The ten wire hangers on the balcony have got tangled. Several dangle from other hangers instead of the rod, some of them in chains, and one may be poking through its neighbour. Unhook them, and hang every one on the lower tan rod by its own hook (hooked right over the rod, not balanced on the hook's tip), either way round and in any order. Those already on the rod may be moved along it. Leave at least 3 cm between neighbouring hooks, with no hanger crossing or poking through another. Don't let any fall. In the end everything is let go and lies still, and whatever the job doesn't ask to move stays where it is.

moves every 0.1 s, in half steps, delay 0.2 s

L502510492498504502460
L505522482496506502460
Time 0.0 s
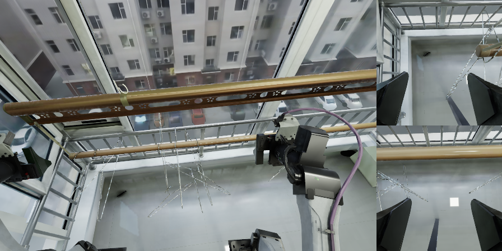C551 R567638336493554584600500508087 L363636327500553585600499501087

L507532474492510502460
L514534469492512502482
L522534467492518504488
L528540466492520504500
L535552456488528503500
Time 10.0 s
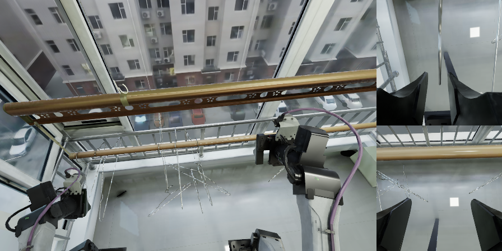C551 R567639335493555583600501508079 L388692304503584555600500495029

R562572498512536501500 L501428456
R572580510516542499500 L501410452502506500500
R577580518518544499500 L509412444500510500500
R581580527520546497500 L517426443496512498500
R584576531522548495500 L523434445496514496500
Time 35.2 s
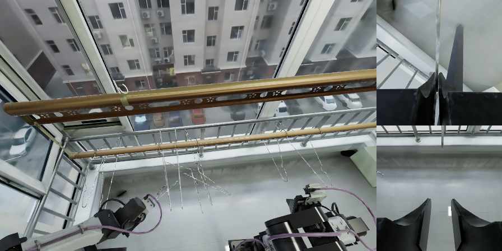C551 R603695309489544589599502511029 L431721291508595531567518428003

L471498484506492504498
L471496484506492506498
L475496491506494506498
L480498495504494506498
L482498497504494506498
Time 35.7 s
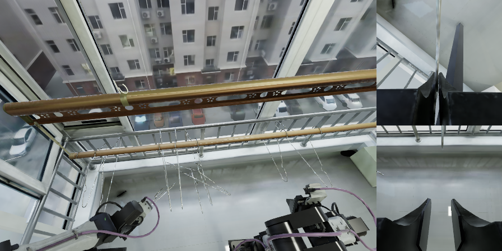C551 R603695309489544589599502511029 L429721288508595531567518428003

L482498499506494506498
L482498499506494506498
L484498499506494504498
L486498499504494504498
L492498500504496502498
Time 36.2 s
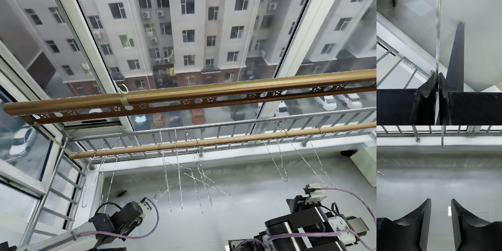C551 R603695309489544589599502511029 L427721288506595532568519429003

L496500500
hold
hold
hold
hold
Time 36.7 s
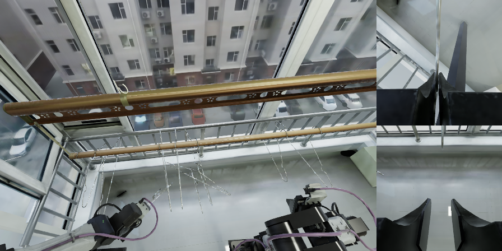C551 R603695309489544589599502511029 L426721288504594533569521431003

hold
L506498502500492494498
L512494505501486490498
L520490505503474482498
L526486507505466476498
L533480510506458472498
L535476512506454470498
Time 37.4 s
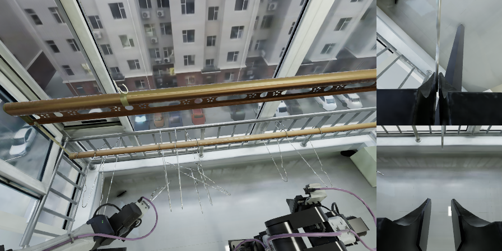C551 R603695309489544589599502511029 L428720288506593535576519437003

L535466512506450472498
L539456516510448473498
L541440518512450473498
L539432516513452477498
L531420514513454481498
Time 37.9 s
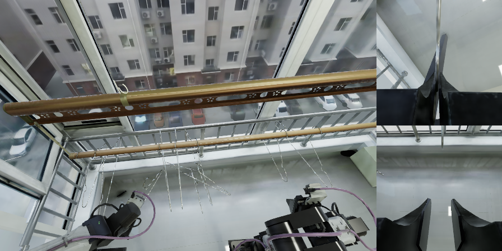C551 R603695309489544589599502511029 L432716289509591541592508461003

L527410510513454485498
L515392511513450487498
L503376512513446489498
L491386525510448493498
L480402537506452498498
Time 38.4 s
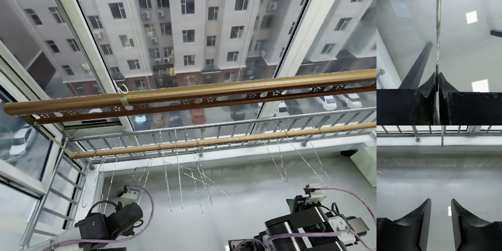C551 R603695309489544589599502511029 L438698291508586550599499487003

L473442545500466502498
L475470551498480506498
L483492551498492506498
L497496550
L511496551502508498498
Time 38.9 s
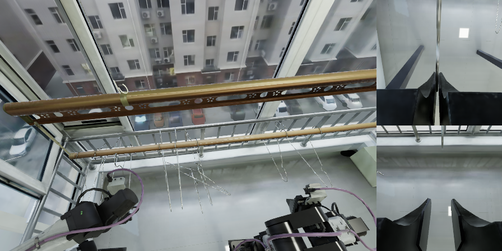C551 R603695309489544589599502511029 L433687299495585552599499511003

L521498553504510494498
L525504552504512492498
L525512550502510492498
L524520543502510492498
L520528539502510494498
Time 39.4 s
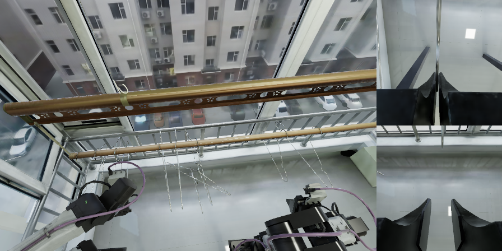C551 R603695309489544589599502511029 L431689306493585552599501511003

L518534533500510494498
L518536531500510494498
L521524525502508494498
L521512521502508492498
L517506513500508494498
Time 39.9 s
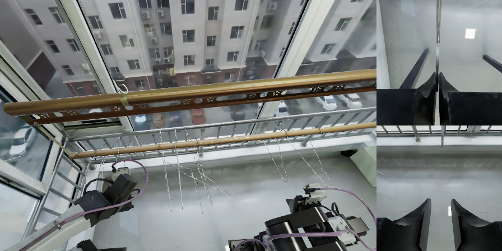C551 R603695309489544589599502511029 L431695310494585552599500510003

L515504511500508494498
L513504511500506496498
L513504511500506496498
L512504509498506496498
L508504504
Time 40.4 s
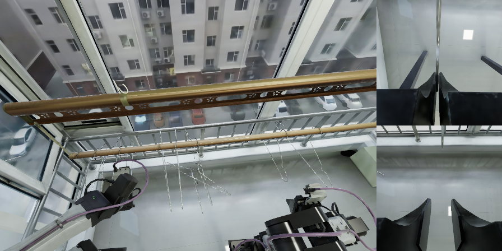C551 R603695309489544589599502511029 L433695311496585553600499509003

L506502500
L502502496
L500502496
L498502496
L498502496
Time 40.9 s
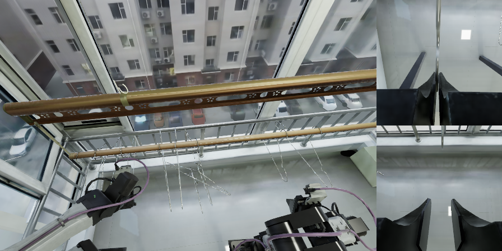C551 R603695309489544589599502511029 L434695312499585553600497507003

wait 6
L498500498500498502528
L498500498500498502528
L498498500500498502521
L500496504
L500494504
L502494506
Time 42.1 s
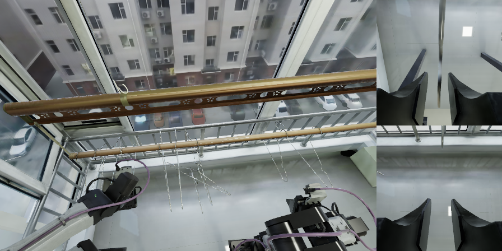C551 R603695309489544589599502511029 L433696311498586551600498506029

L502494506
L500478496
L501460486
L502434470
L502414460506498498500
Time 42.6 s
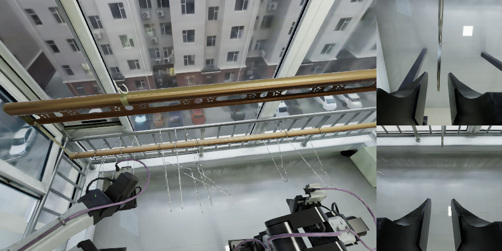C551 R603695309489544589599502511029 L434695310498587550600499507029

L505412448506496500540
L506424436504496504540
L522448423503498510531
L535464418505498514507
L559488423509498517500
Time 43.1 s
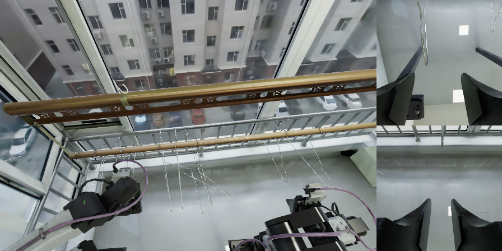C551 R603695309489544589599502511029 L441680300503586552600496500071

L572508434513496517500
L583532447519494515500
L591540455523494511500
L598552470528494508500
L603560480530496504500
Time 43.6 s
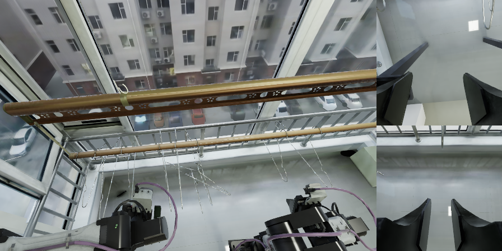C551 R603695309489544589599502511029 L459684283498584554599508490075

L605572492532498502500
L610578496534500498500
L608586506536502496500
L605592512536504494500
L593600519539504492500
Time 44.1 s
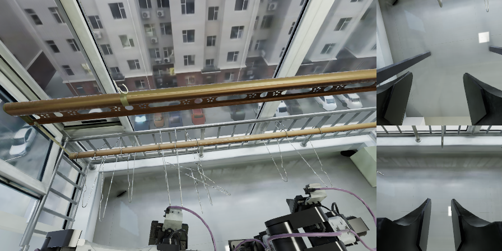C551 R603695309489544589599502511029 L478701277492575565598519490075

L585606523541506492500
L565614526541504490500
L548620529539504488500
L530622540535498486500
L521622547533494484500
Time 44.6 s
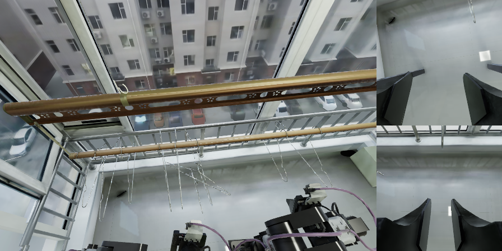C551 R603695309489544589599502511029 L491726279493562578597522491075

L521622557531488482500
L520622563529486482500
L526622562527484482500
L529622554525484481500
L538618542525486483500
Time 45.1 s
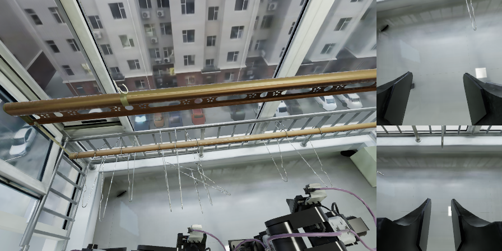C551 R603695309489544589599502511029 L494753287491552585599516501075

L538612534523488485500
L536594538521488489500
L524576543518488497500
L517554557516488503500
L512540565514490509500
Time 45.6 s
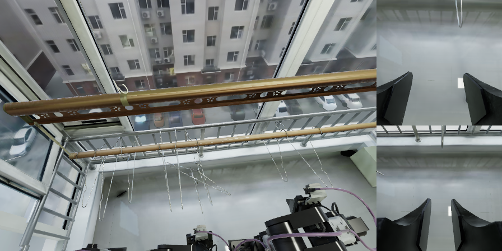C551 R603695309489544589599502511029 L507778292491548587599499511075

L502522570509492513500
L496510570507492516500
L488500567505496520500
L488498561503498522500
L472500540502500526500
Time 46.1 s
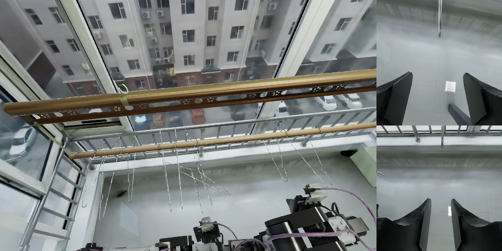C551 R603695309489544589599502511029 L517783304487548587597490520075

L467506520503502524500
L456512505502504526500
L456514501503504524500
L458514502503504522500
L462512502503504520500
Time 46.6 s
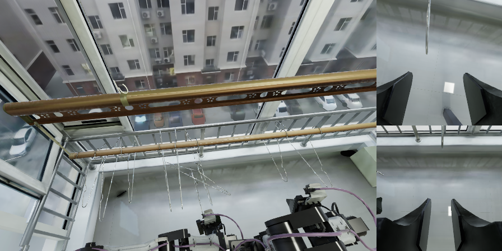C551 R603695309489544589599502511029 L518782309484548586597492522075

L470508502503502516500
L482500503503502510500
L492496504504502506500
L496498502
hold
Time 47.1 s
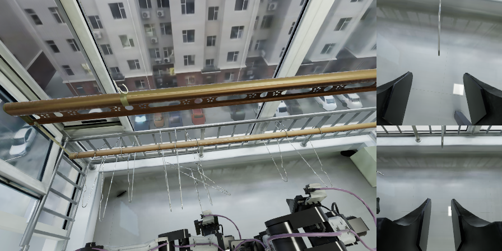C551 R603695309489544589599502511029 L513783309482546587598501520075

hold
hold
hold
L497508512
L495514524
L494522538
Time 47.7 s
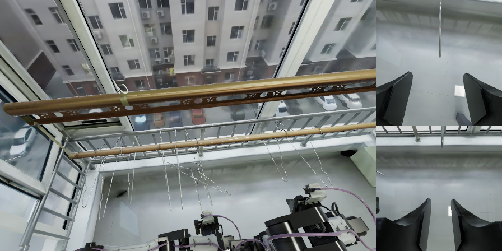C551 R603695309489544589599502511029 L513783309482545587598501520075

L499524552
L505526560502498492500
L507528558503500490500
L507528548503500490500
L512524543501502490500
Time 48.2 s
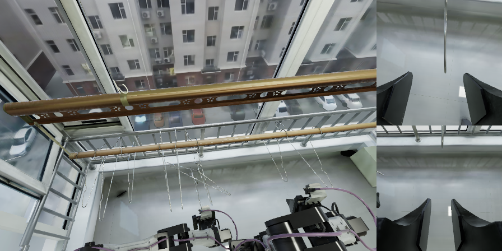C551 R603695309489544589599502511029 L509787317479545587598505521075

L514518531503502490500
L515514521503502490500
L513510513500502492460
L514508507500502492460
L514506507501500490460
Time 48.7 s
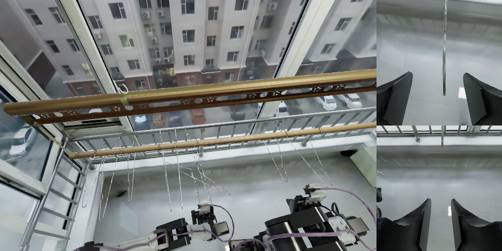C551 R603695309489544589599502511029 L509790322480545587598505520060

L512506507501500490464
L510504507501498490470
L508504506500498492491
L510502505500500494500
L508502500
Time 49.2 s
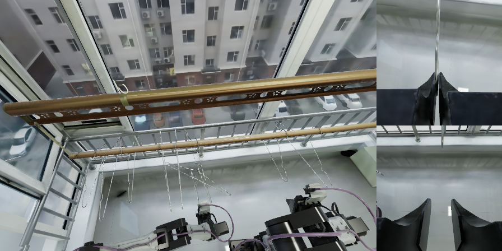C551 R603695309489544589599502511029 L509790323481545587598503520003

L508502498
L502494496
L500484496
L500474496
L514456495
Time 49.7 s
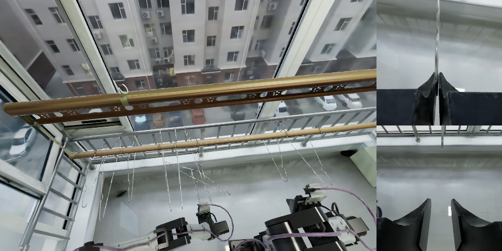C551 R603695309489544589599502511029 L508791324481544588598502520003

L536436494495500490498
L547422493497500488498
L555416485499500486498
L555416477501500486498
L548428465501500488498
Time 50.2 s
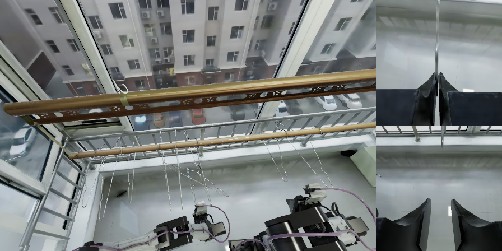C551 R603695309489544589599502511029 L505789322479545587598506520003

L541440454498500492498
L532450464498498494498
L530454470498498494498
L533454478500498492498
L529460476500498494498
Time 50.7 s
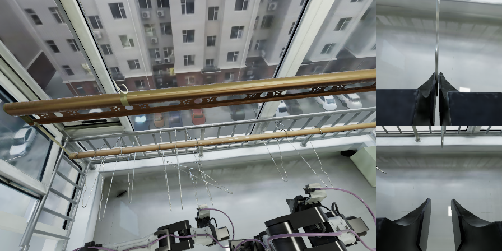C551 R603695309489544589599502511029 L508784317481545587598504520003

L529462478498498494498
L527466478
L513476475
L512478473
L512480473
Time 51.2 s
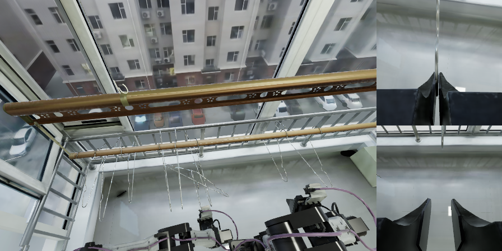C551 R603695309489544589599502511029 L511781314481545587598501520003

L507486476
L497494482
L493498486
L493498488
L493498488
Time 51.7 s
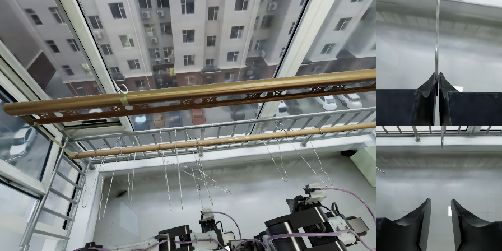C551 R603695309489544589599502511029 L514779312482545587598499520003

L495498488
L497498490
L498498492
L498498496
hold
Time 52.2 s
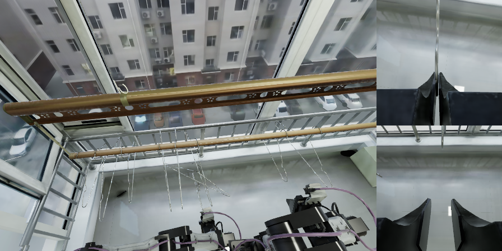C551 R603695309489544589599502511029 L513779311481546587598500521003

hold
hold
hold
hold
hold
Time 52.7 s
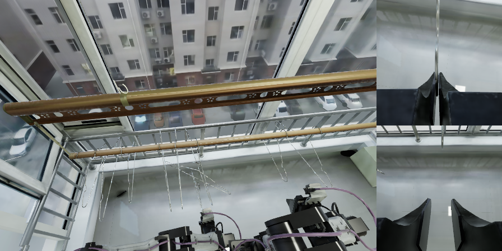C551 R603695309489544589599502511029 L513779311481546587598501521003

hold
hold
hold
hold
hold
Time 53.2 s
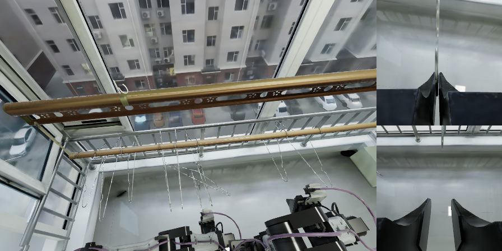C551 R603695309489544589599502511029 L513779311481546587598501521003

hold
hold
hold
hold
hold
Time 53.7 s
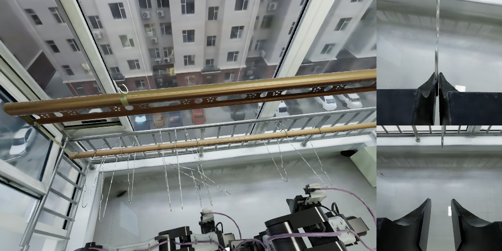C551 R603695309489544589599502511029 L513779311481546587598501521003

hold
hold
hold
hold
hold
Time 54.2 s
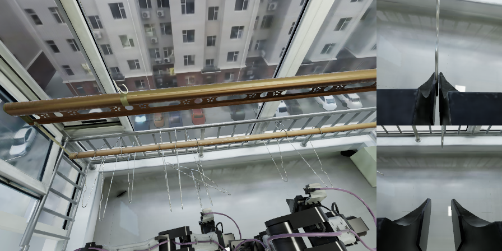C551 R603695309489544589599502511029 L513779311481546587598501521003

hold
hold
hold
hold
hold
hold
